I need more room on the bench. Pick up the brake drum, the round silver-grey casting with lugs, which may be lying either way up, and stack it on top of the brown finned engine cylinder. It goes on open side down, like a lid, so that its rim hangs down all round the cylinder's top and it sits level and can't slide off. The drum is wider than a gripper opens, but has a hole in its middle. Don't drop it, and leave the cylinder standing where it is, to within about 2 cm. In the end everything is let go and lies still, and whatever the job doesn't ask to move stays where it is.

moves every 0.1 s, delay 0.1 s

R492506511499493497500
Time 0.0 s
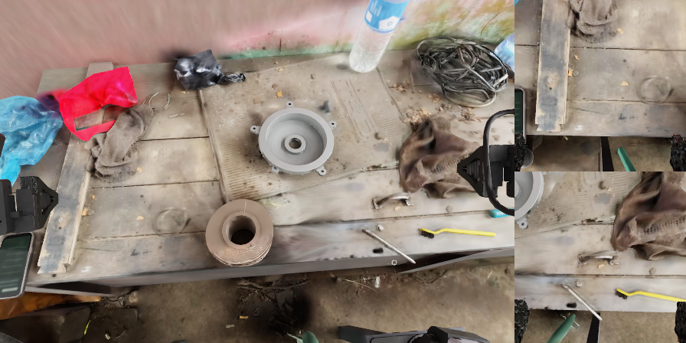C565 R589603300495588547600502506094 L413604287497590544600500507094

R485513522498486494500
R477519531497479492493
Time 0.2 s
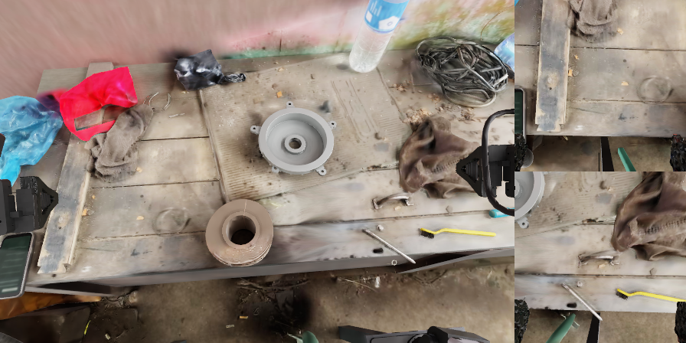C565 R586604302493589546599501511094 L413604287497590544600500507094

R476522534497477490493
R484515525499484492500
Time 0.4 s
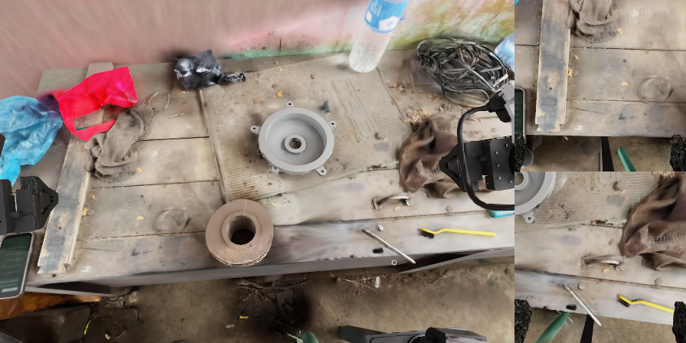C565 R583607306492590543598499520090 L412604287497590544600500507094

R483514523501484492495
R480515523501482491495
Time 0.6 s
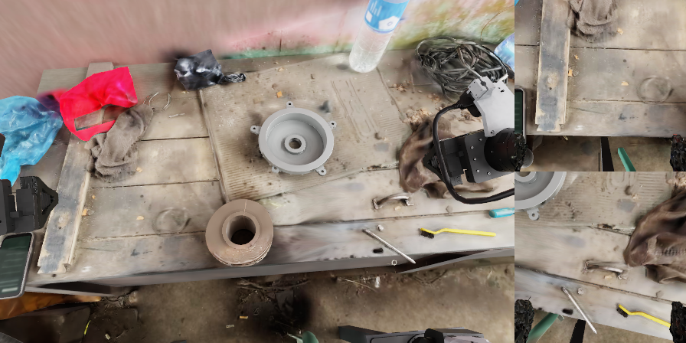C565 R579610309491591541596496529087 L412604287497590544600500507094

R482514519500485492500
R479519521499483492500
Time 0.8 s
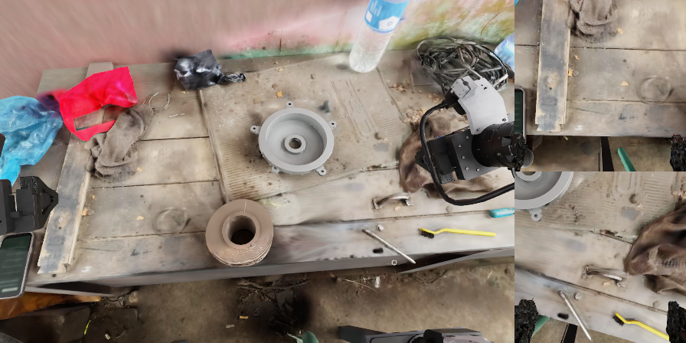C565 R575612313490591540592492540084 L412604287497590544600500507094

R477520521499482491500
R480517518500485493500
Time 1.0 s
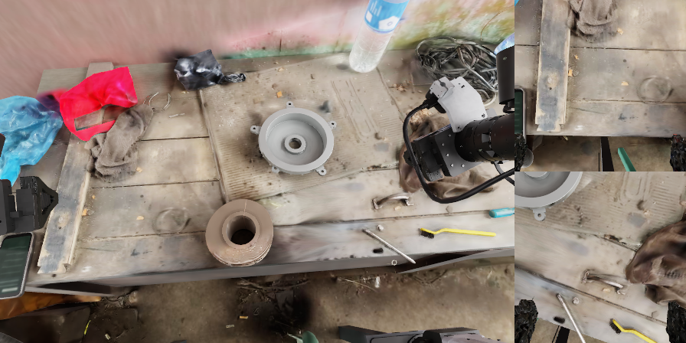C565 R571614315490591539588490546084 L412604287497590544600500507094

R476520518499484492492
R474520517500483492492
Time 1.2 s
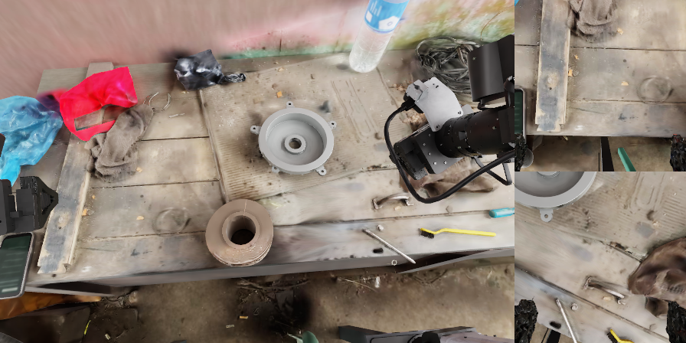C565 R568617318490592538584488553080 L412604287497590544600500507094

R476518515500484492500
R474521515500483492500
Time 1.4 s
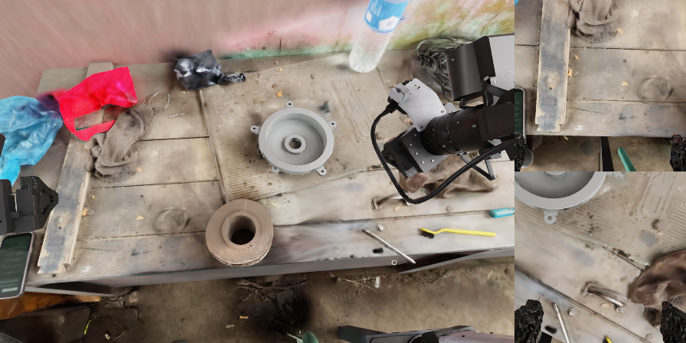C565 R564619319490592537579486559077 L412604287497590544600500507094

R473522514500483492500
R475521512500484492500
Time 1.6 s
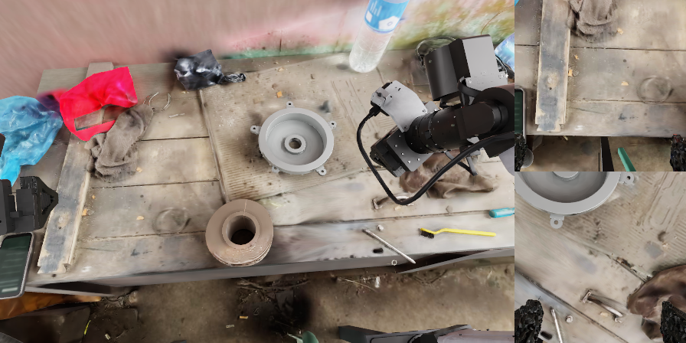C565 R560622321490593536574483565077 L412604287497590544600500507094

R472524511499483492492
R471525510499483492493
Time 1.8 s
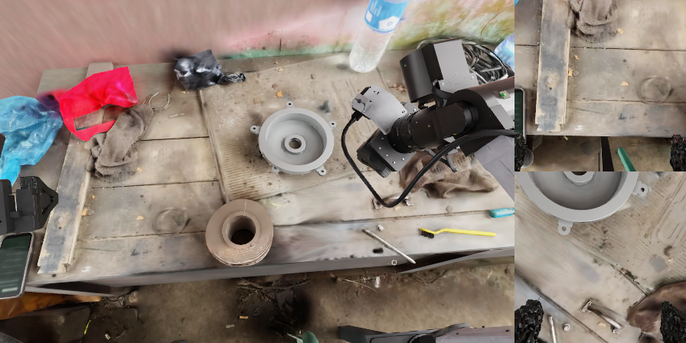C565 R555625322489593535567481571075 L412604287497590544600500507094

R474522509500485492500
R471524508500483492500
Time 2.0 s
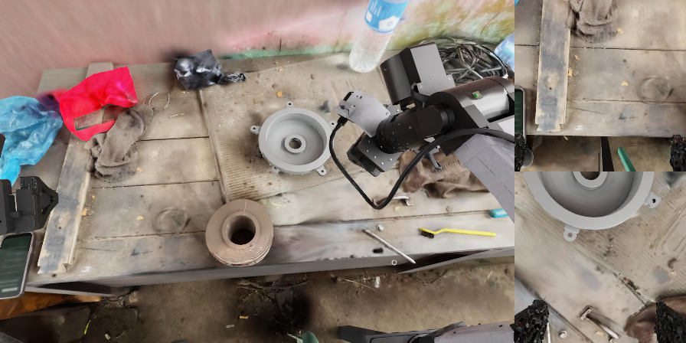C565 R550628323490594533560479577070 L412604287497590544600500507094

R470525507500482492500
R473524505500484492500
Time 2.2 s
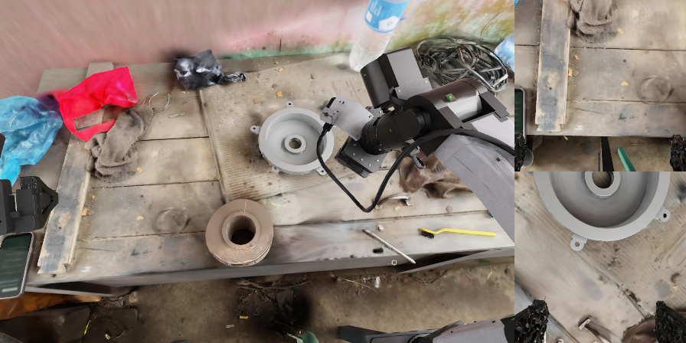C565 R544632324490594533551477583070 L412604287497590544600500507094

R472528505499483492493
R471529506500482491493
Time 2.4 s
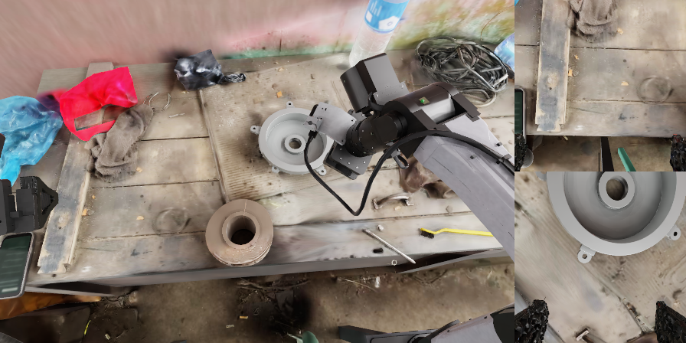C565 R539635325490594531543476587067 L412604287497590544600500507094

R476526506500484492500
R478528508500484492500
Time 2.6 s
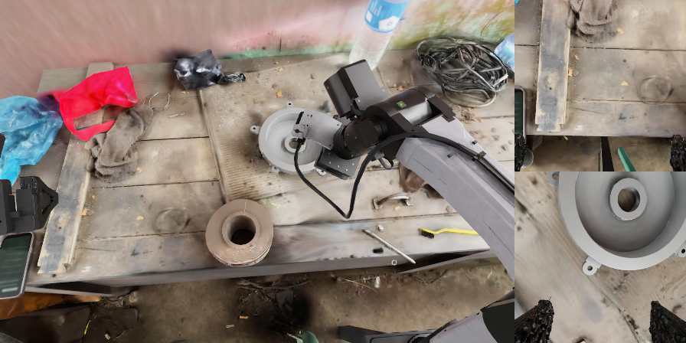C565 R536639325490595530537475590063 L412604287497590544600500507094

R481527509500484492500
R482527510500484492500
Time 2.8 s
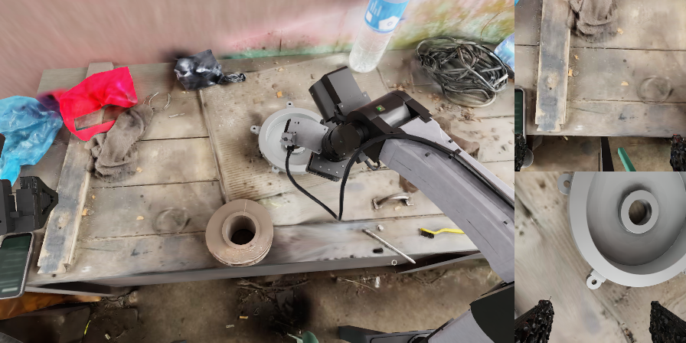C565 R532644326491595529527474593063 L412604287497590544600500507094

R486519507500488494500
R488514507501490495500
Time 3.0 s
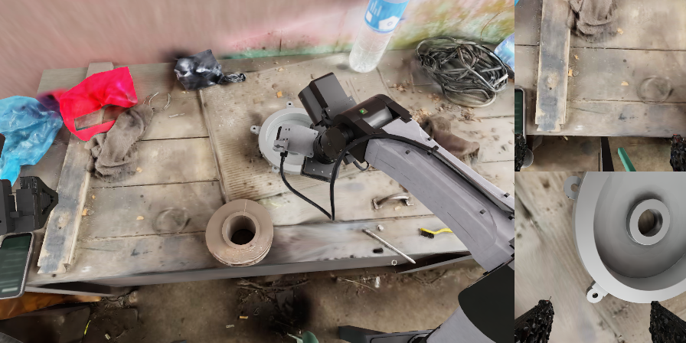C565 R530648326493596527521475594063 L412604287497590544600500507094

R490509508502491496500
R489510508501491496500
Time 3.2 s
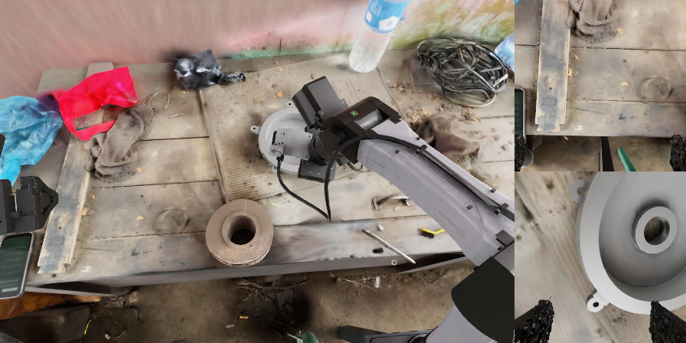C565 R529650327493596527516474595063 L412604287497590544600500507094

R489511507501491497500
R490509507501492497500
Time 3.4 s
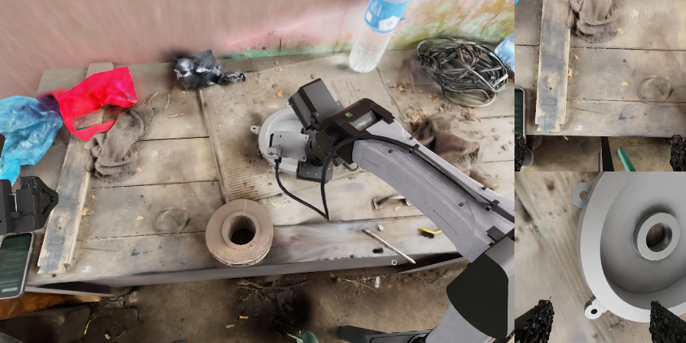C565 R527652327494596526512474596063 L412604287497590544600500507094

R490506507501493498500
R491507506501494497500
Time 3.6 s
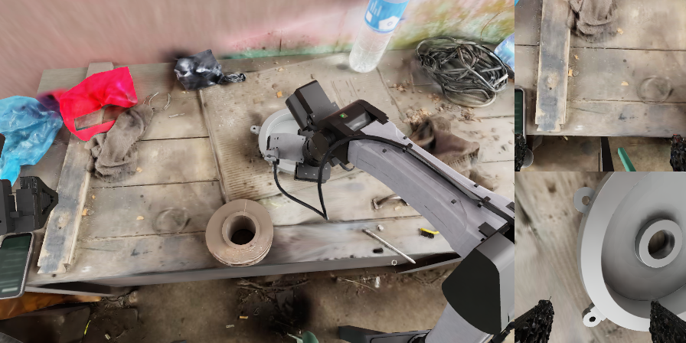C565 R527653328494596527510474596063 L412604287497590544600500507094

R491507506501494497500
R491506506501494498500
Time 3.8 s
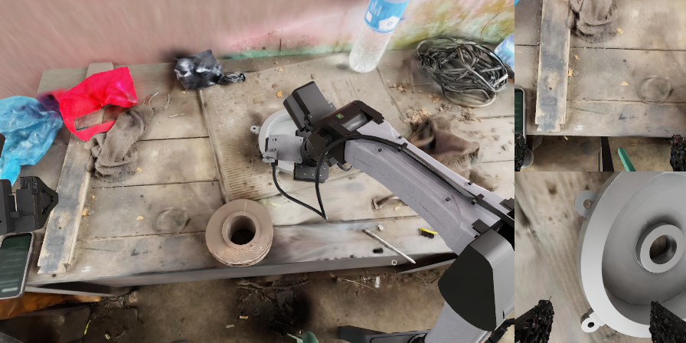C565 R526654328494596526507474596063 L412604287497590544600500507094

R493503505501496498500
R494501505501497499500
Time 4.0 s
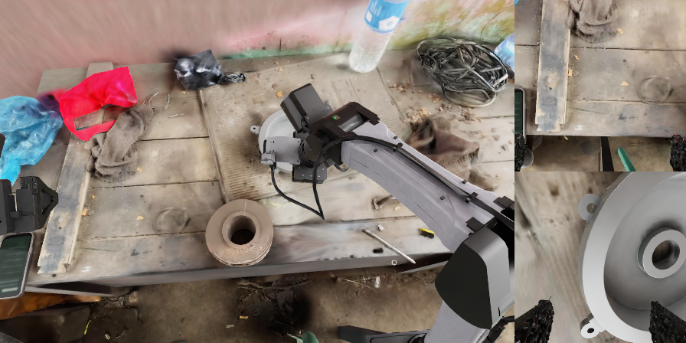C565 R526655328494596526505474596063 L412604287497590544600500507094

R495499505
R495499504
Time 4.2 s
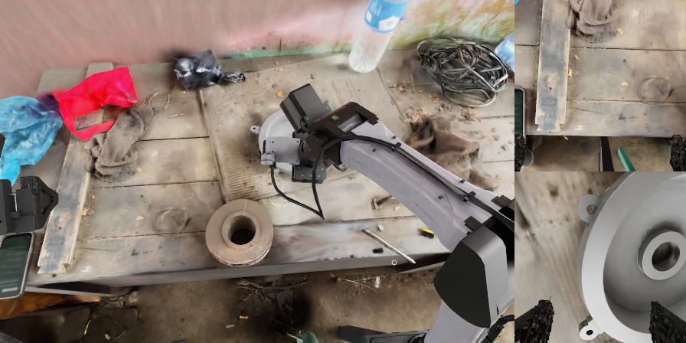C565 R525656328494596526504474596063 L412604287497590544600500507094

R495500504
R495500504
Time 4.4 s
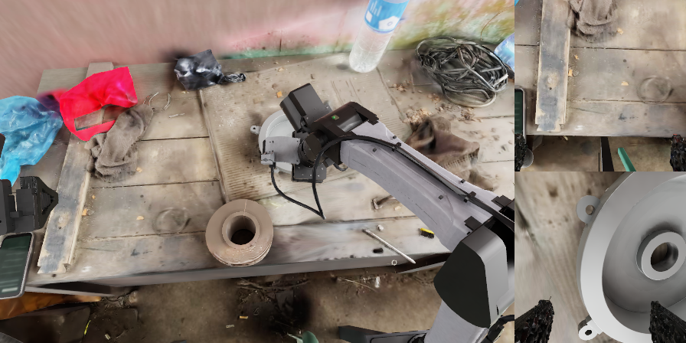C565 R525655329494596527504474596063 L412604287497590544600500507094

R496500503
hold
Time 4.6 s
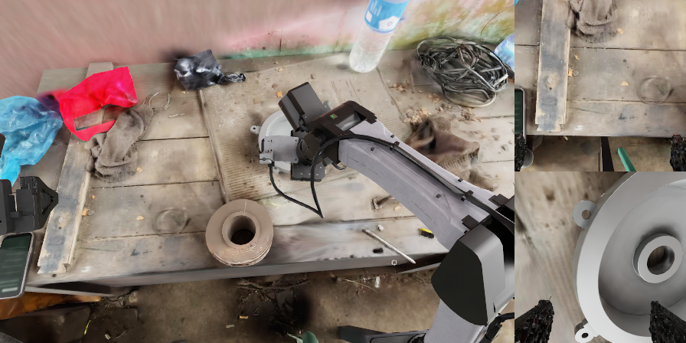C565 R524655329494596527503473596063 L412604287497590544600500507094

hold
hold
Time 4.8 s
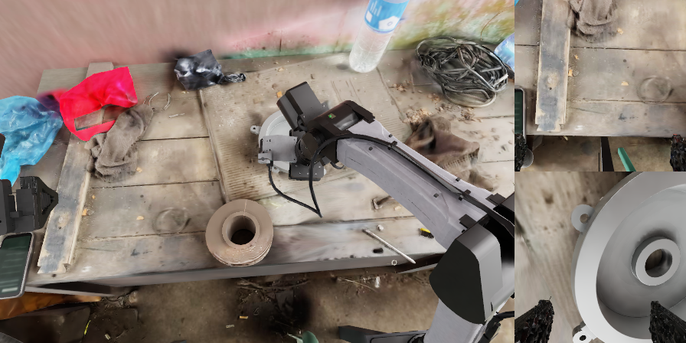C565 R524655329494596527503473596063 L412604287497590544600500507094

hold
R501501498
R501501498
R501501498
R501501498
R501501498
hold
R501507498498500499500
R502512499497500498500
R502520499496500497500
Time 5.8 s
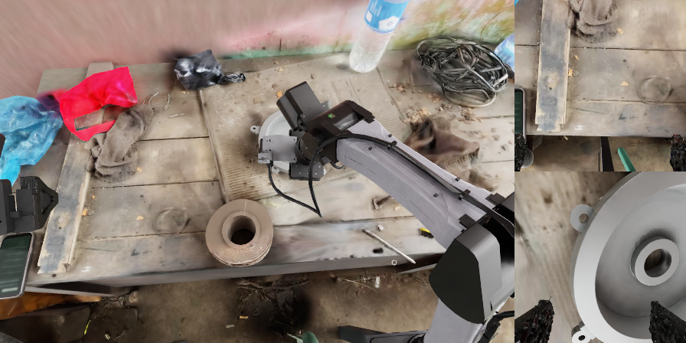C565 R524656330495596527503473596063 L412604287497590544600500507094

R502524499495500497500
R501516500497500498500
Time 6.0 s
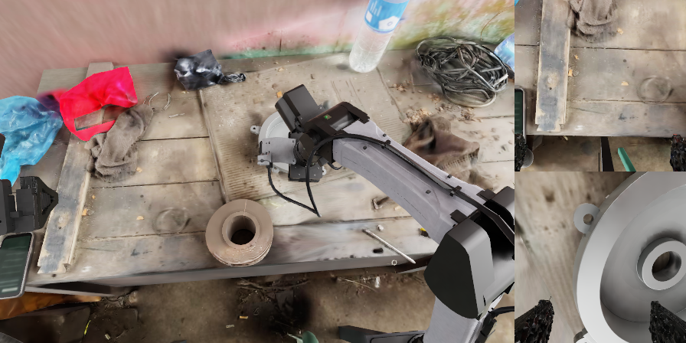C565 R524659329496597525502475597063 L412604287497590544600500507094

R501514500497500498500
R500512501497500498500
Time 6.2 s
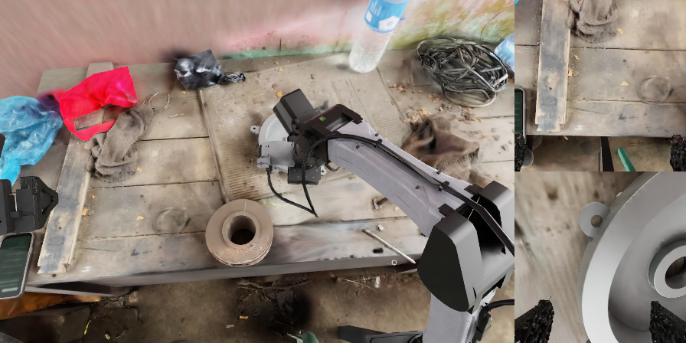C565 R524662329498597522502478597063 L412604287497590544600500507094

R500513501497500498500
R501510501
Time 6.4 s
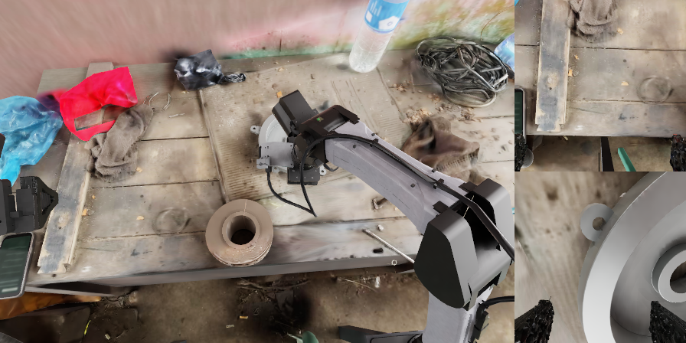C565 R524664329498598521502479598063 L412604287497590544600500507094

R501507499
R501506500499500499500
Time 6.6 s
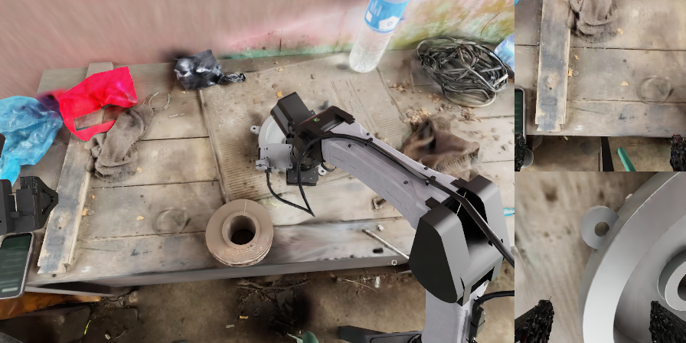C565 R524666329499598520502480598063 L412604287497590544600500507094

R501508499498500499500
R501511499
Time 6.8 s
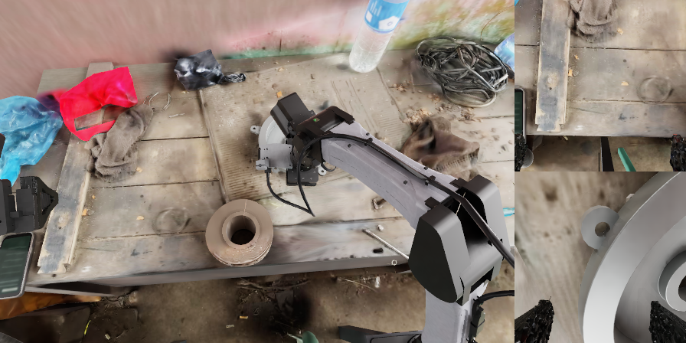C565 R524667329500598519501481598063 L412604287497590544600500507094

R501512500497500499500
R501508500
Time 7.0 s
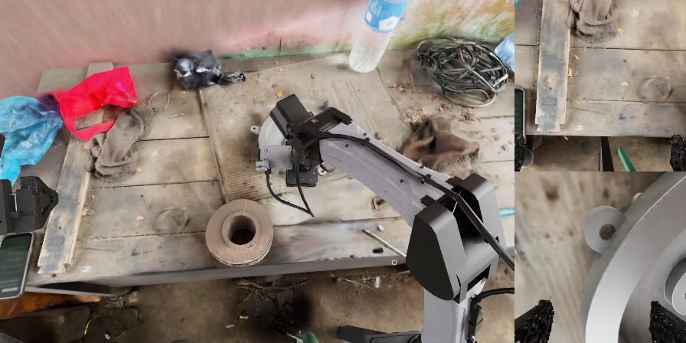C565 R524668329500598518501482598063 L412604287497590544600500507094

R500505501
hold
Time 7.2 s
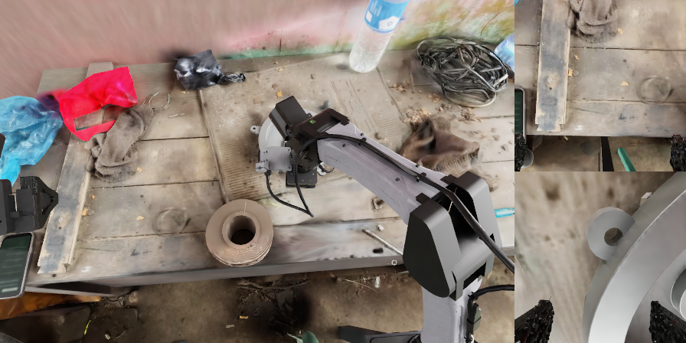C565 R525670329501598517501483598063 L412604287497590544600500507094

hold
hold
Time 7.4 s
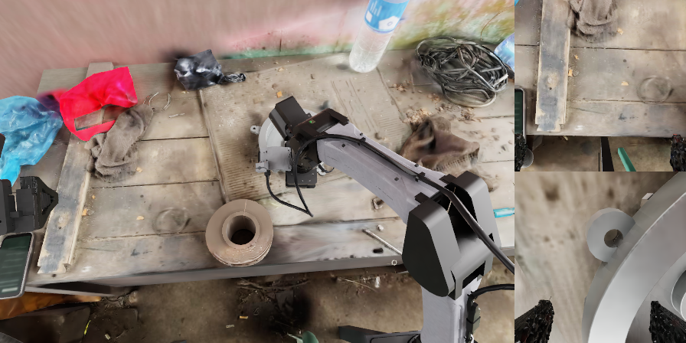C565 R524670329501598517501483598063 L412604287497590544600500507094

hold
hold
